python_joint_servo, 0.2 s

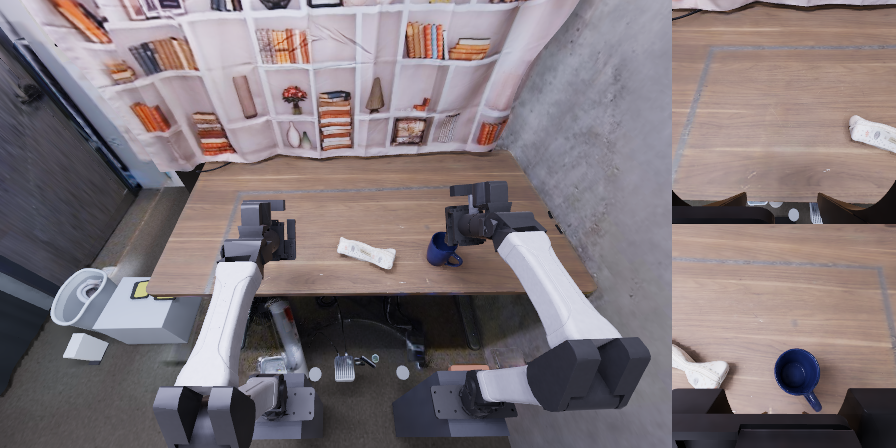R joints 1 83 79 -46 -1 -2, 358 -241 200, 63 3 -77, 6 -100 1, 36. L joints -1 74 70 -43 -1 0, 330 247 204, 69 1 -72, 0 -100 -1, 73. Camera -68 77 822, 62 1 -78, -1 -100 -2
right.servo_j([0.018, 1.445, 1.374, -0.808, -0.013, -0.035])
right.gripper.move(0.036)
left.servo_j([-0.019, 1.285, 1.219, -0.743, -0.018, -0.001])
left.gripper.move(0.073)

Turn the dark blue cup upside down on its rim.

right.servo_j([0.026, 1.616, 1.466, -0.959, -0.051, -0.104])
right.gripper.move(0.035)
